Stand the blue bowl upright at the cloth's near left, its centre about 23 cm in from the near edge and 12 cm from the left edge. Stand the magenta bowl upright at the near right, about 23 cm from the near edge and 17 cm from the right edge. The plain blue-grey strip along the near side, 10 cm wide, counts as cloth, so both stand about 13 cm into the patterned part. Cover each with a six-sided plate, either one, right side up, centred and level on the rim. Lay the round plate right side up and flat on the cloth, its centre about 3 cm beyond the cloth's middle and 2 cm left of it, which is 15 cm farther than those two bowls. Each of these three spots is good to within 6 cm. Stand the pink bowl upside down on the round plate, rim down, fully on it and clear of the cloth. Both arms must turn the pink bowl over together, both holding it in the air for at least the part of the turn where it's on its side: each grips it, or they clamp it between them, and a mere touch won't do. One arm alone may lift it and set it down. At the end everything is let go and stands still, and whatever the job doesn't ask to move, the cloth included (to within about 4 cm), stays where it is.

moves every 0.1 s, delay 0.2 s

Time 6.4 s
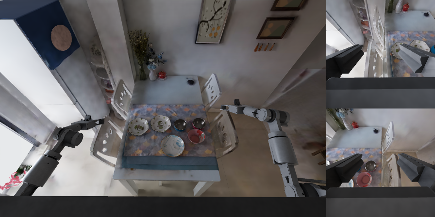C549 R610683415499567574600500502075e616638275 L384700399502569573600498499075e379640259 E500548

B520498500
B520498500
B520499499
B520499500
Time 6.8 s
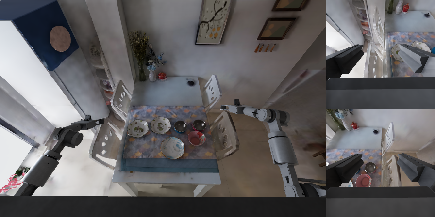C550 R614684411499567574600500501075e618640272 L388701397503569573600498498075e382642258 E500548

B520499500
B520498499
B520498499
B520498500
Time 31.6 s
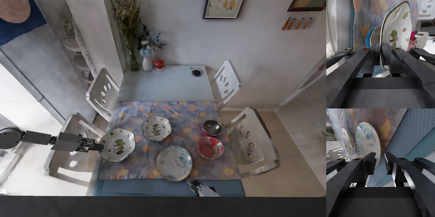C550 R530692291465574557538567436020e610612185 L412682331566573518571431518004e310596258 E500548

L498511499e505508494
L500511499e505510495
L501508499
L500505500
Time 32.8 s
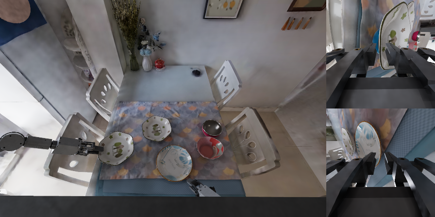C550 R530692291465574557538567436020e610612185 L411687331567572519570430517021e311598255 E500548

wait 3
L497496499
L493493498
L487487496
L482481495
L486479496
L492478497500501501500
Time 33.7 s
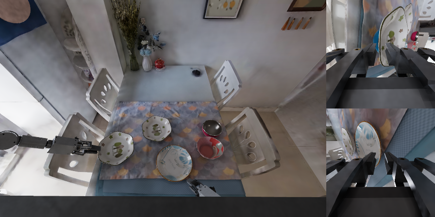C550 R530692291465574557538567436020e610612185 L406682330567572519569430517021e309593254 E500549

L505478500505507506500
L516478503509511509500
L526485507514517513500e508512526
L533492510518522517500e518528535
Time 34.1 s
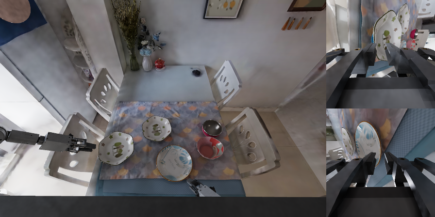C550 R530692291465574557538567436020e610612185 L407672329563575518575435507021e307589258 E500548

L537496512520524518500
L539498513521525519500
R500498500 L539496513521524519500
L542495510520522518500e568537511
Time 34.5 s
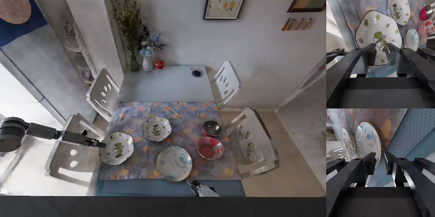C550 R530693291465574557538567436020e610611185 L421673333547586521585463462021e319601270 E500548

R500502500 L542496508519522518500e550515531
R500505500 L541496512520524518500
R500509499 L541497511519524518500e546512538
R500508500 L539497512520524519500
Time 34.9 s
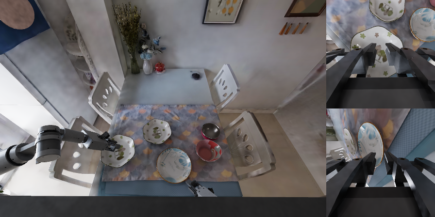C549 R531696294465574558537567436020e610612188 L440678340532589533569502428021e346622282 E500548

R500506500 L540498511520524519500
R500503500 L541497511520524518500
L541498510519524518500e543504517
L540500511520524519500e542503514
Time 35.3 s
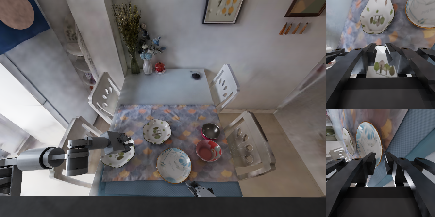C549 R531698294466574558537567436020e610613189 L457678344522584549532541415021e365625295 E500548

L538515509518522517500
L534529509516520515500
L525539506512514511500
L516547503508509507500
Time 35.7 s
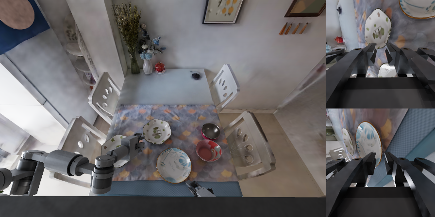C549 R531698294466574558537567436020e611613189 L472685349520574564490566426021e379626300 E500548

L508531501504505503500
L502514500
L500505500e500503494
Le500502495
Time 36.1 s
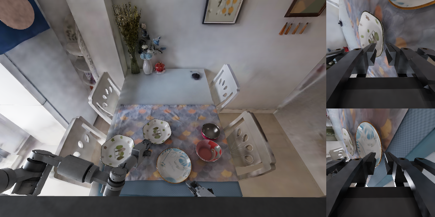C549 R531698294466574558537567436020e611613189 L476698350521570568479571433021e384627300 E500548

hold
hold
hold
R498503502 L501502502
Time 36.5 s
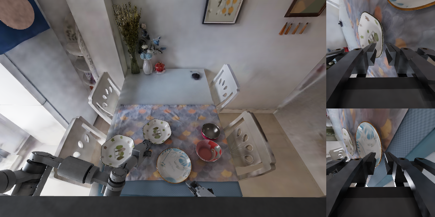C549 R531698294466574558537567436020e610613189 L477698350521570568479571433021e384628299 E500548

R497506505 L503505503
R495513511 L506509506500499500500
R493519515 L508513509
R492520517 L508516512
R491521517 L507517514500499500500
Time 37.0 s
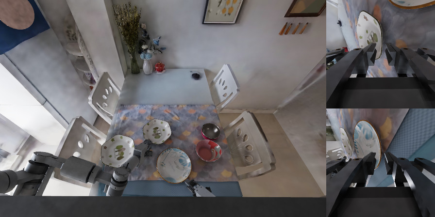C549 R529704298466574558538567436020e609617194 L479702352520570568480571433021e387628299 E500548

R492517514e500516521 L506516515
R494513512e503514519 L506516515
R497507507 L504512511
R498501503 L502508508
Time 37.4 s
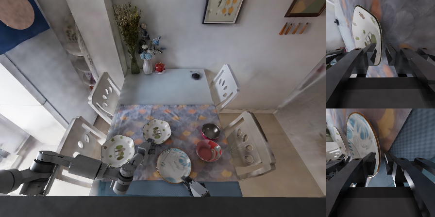C549 R526712304466574558537567436020e607623201 L481710359520570568481571432021e391627300 E500548

L502504504
Re504502503
R500500500500500500480e504502502 L500499500500500500479
R501500500501500499480 L500499500500500500479
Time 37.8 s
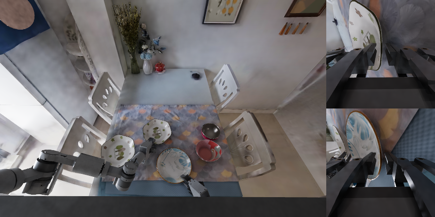C549 R526713304466574558537567436020e607624203 L482712361520570568480571432021e393627300 E500548

R500499500500500500491 L500500500500500500490
hold
hold
hold
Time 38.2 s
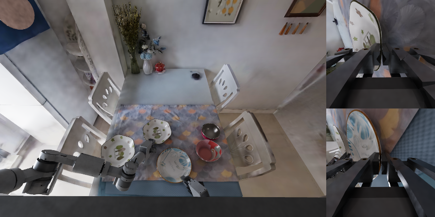C549 R526713305466574558538567436004e608624203 L482712361520570568481571432004e393627300 E500548

hold
hold
hold
hold
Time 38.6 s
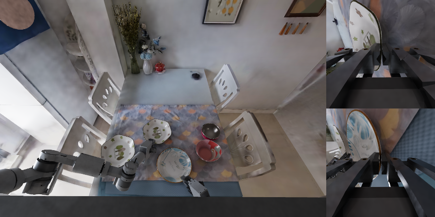C549 R526713305466574558537567436004e608624203 L482712361520570568481571432004e392627301 E500548

R500495500 L500490500
R500491501 L500481501
R497483510 L498463511500502500496
R493475520 L497446522500504500496
R488481537 L494451539500507499496
R485489550e490525548 L492463552500509499496
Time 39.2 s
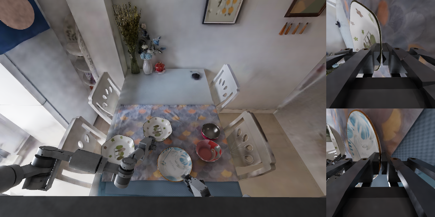C549 R525707308466575557538566435004e607627208 L482698364522571566477570432004e387623307 E500548

R481494560e488526560 L489479562501510500496e471472529
R480500564 L490491565501512500496e475473525
R482502559 L492497560500512499496
R483501552 L491497558500511499496
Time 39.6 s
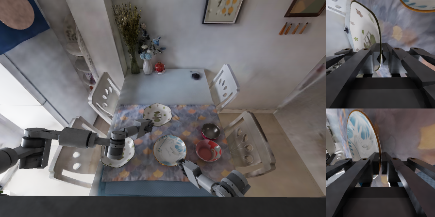C549 R518706331466575557538566435004e602635226 L479689387533572561465570437004e377611319 E500548

R488501536 L493497543500508499496
R492500522e501504528 L496496531500504499496
R496501510e507503520 L498498515
R499499504 L500498505
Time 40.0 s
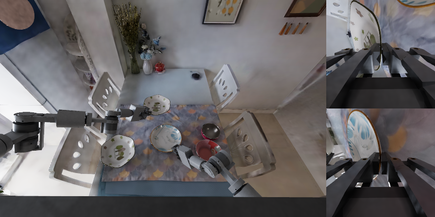C549 R513708346466575557537566435004e597639242 L475689407541572557458570442004e373602327 E500548

hold
hold
hold
hold
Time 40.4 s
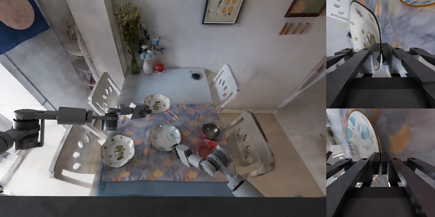C549 R513708348466575557538566435004e599639246 L475689408541571557458570442004e374601328 E500548

R500502500
R500504500
R501507499
R501511498501500500496
R500511498e507501506
R500510499e508501508
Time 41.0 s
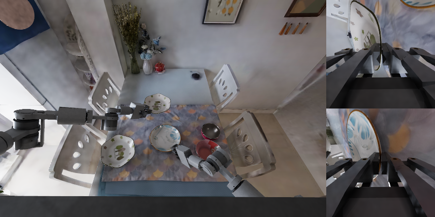C549 R513711347466574558538567436004e599639246 L475688408541571557458570442004e374601328 E500548

R501505501
R501503499
R500502499500500500517
R500500500500500500517
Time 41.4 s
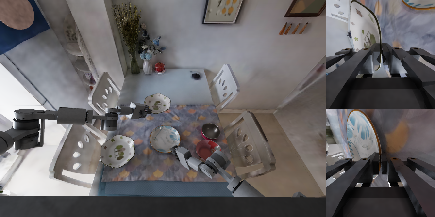C549 R513713347466574558537568437004e601640247 L475688408541571557458570442004e374601328 E500548

R501500500500501500515
hold
Re503500505
Re504501505
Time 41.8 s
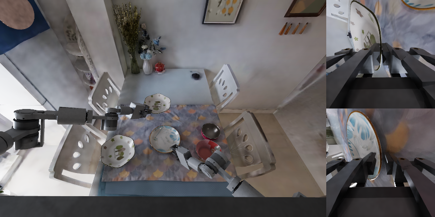C549 R513713347466573559537568437020e601640247 L475688408541571557458570442004e374601328 E500548

hold
hold
hold
hold
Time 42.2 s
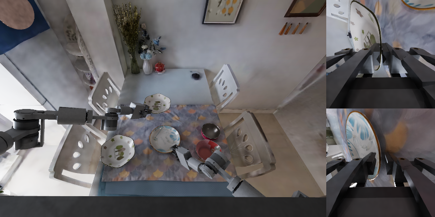C549 R513713347466574559537568436020e602640248 L475688408541571557458570442004e374601328 E500548

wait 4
R501496497
R503492494
R506485489
R509480485
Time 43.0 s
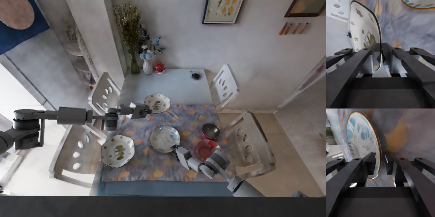C549 R513711346466574559537568436020e603640247 L475688408541571557458570442004e374601328 E500548

R510472487500499499500e514499493
R509466491500498499500e513500499
R519461496498493499500
R529457499496489498500
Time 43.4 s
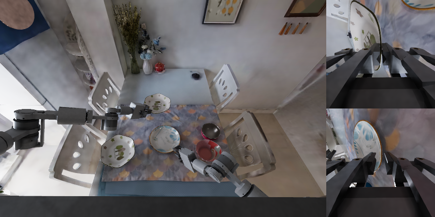C549 R517699341466574558538568437020e610639246 L475688408541571557458570442004e374601328 E500548

R546470502495484497520
R557485501493479496520e569488541
R565495503492478495514e571479540
R565499502492477496500
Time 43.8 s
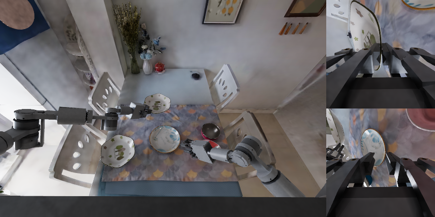C549 R535687340457580542557560444037e630636258 L475688408541571557458570442004e374601328 E500548

R566498503493477496500
R567498503493477495500
R566499502492477495500
R565499503492478496500e525474527
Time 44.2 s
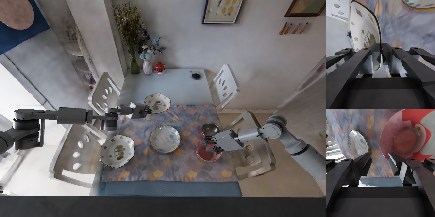C549 R562686340451586515578551463039e655625273 L475688408541571557458570442004e374601328 E500548

R553498502493482497500e513482521
R541498501494486497500
R524499501497492498500
R511498501499496499500
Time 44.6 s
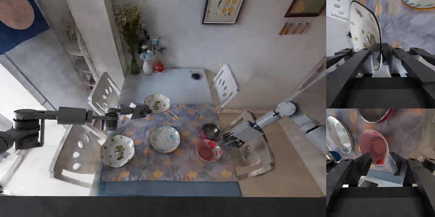C549 R586686340455589492589543483039e665615283 L475688408541571557458570442004e374601328 E500548

R505499500
hold
hold
hold
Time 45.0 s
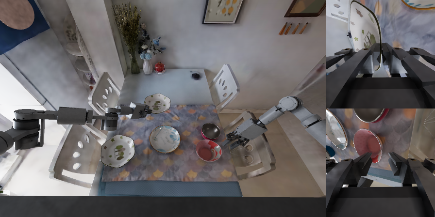C549 R589686341456589490589542486039e666614286 L475688408541571557458570442004e374601328 E500548

R498504500
R496508499
R492516498
R490523498
R489525496
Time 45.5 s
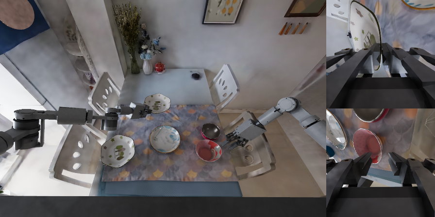C549 R587689341456589490589542486039e664615285 L475688408541571557458570442004e374601328 E500548

R489525496
R491518497
R494511499
R497505499
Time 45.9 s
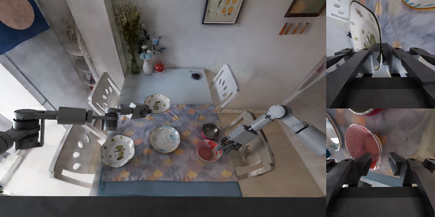C549 R583699339456589490589543486039e660619284 L475688408541571557458570442004e374601328 E500548

hold
R500500500500500501461
R500500501500501501461
R500500500500500500474
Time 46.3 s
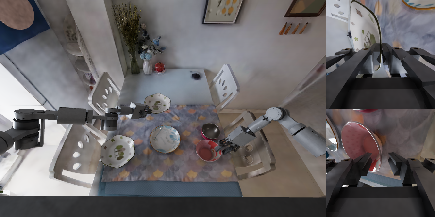C549 R582701339456589490589543486026e659619284 L475688408541571557458570442004e374601328 E500548

R500500500500500500494
hold
hold
hold
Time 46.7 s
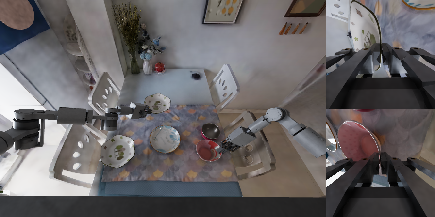C549 R583701339456589490589542485004e660619284 L475688408541571557458570442004e374601328 E500548

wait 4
R499490500
R499481499
R491463494
R483447489500499500497
R470456480500496500497
R458471472500496500497
